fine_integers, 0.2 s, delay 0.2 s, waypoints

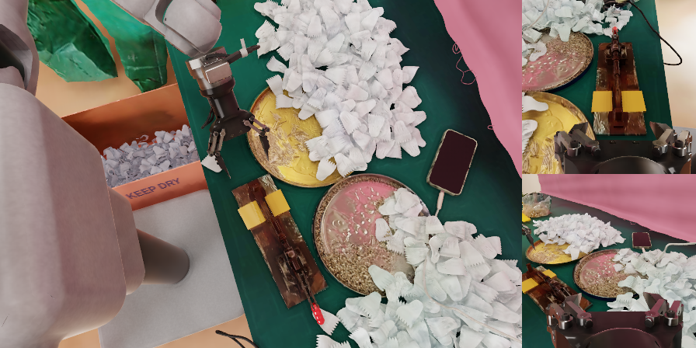R 366 -336 152, 54 72 -44, 79 -61 -4, 88. L 319 75 70, 9 -70 -71, -99 -13 0, 88. Camera 268 -161 744, 10 30 -95, 95 -32 0
36634,-33603,15174,-20898,-9874,-12718,8780,31915,7458,7045,18886,-16622,7768,8780

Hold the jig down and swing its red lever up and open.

37323,-27296,10498,-17532,-13685,-10561,8780,31986,7451,7119,18859,-16622,7803,8780
